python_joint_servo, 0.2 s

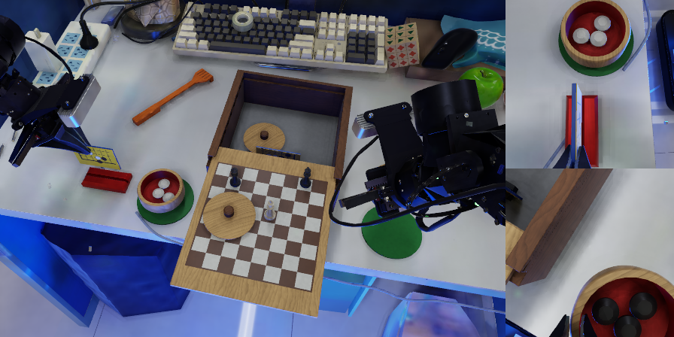R joints 18 100 74 -34 -6 -8, 411 -157 106, 43 24 -87, 45 -89 -3, 7. L joints 8 133 120 -83 33 105, 440 282 93, -3 -57 -82, -100 5 0, 3. Camera 75 -28 605, 57 8 -82, 13 -99 0
right.servo_j([0.312, 1.745, 1.292, -0.585, -0.096, -0.138])
right.gripper.move(0.007)
left.servo_j([0.146, 2.327, 2.101, -1.457, 0.578, 1.829])
left.gripper.move(0.003)

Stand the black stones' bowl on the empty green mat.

right.servo_j([0.266, 1.701, 1.144, -0.470, -0.165, -0.234])
right.gripper.move(0.000)
left.gripper.move(0.000)
